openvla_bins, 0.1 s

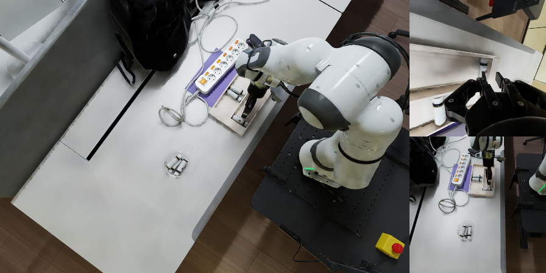R 178 -101 1193, -27 68 68, -31 61 -73, 30. Camera 1231, 0 -16 -99

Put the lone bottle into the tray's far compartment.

127 131 132 127 130 127 86
